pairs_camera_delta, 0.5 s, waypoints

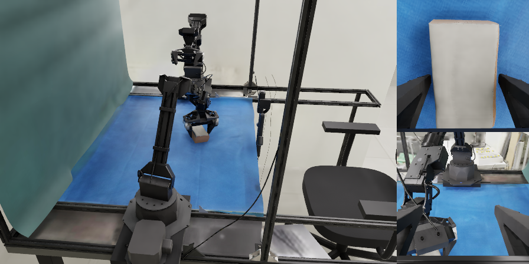R -57 -302 1413, -10 55 -83, -99 -7 7, 73. L 5 5 1425, -6 74 67, 95 -15 26, 72. Camera 775, 0 -85 -52

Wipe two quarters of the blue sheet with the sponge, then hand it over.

R: position x=+0 y=+0 z=+0 rotation rx=-0.1 ry=-0.1 rz=+0.0 | L: grip=-47
